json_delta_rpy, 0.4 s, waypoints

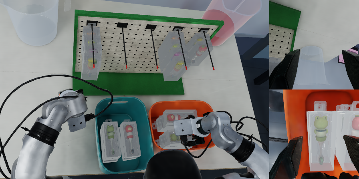R 206 -166 161, 2 20 -98, 100 5 3, 60. L 308 229 214, 43 17 -89, -36 93 1, 60. Camera 8 211 978, 39 -24 -89, -7 -97 23

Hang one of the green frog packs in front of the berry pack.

{"right": {"position": {"x": 1.8, "y": 0.1, "z": -43.9}, "rotation": {"roll": -0.2, "pitch": 4.5, "yaw": 0.1}}, "left": {"position": {"x": 0.2, "y": -0.1, "z": 0.2}, "rotation": {"roll": 0.1, "pitch": 0.0, "yaw": 0.0}, "grip": 0.72}}
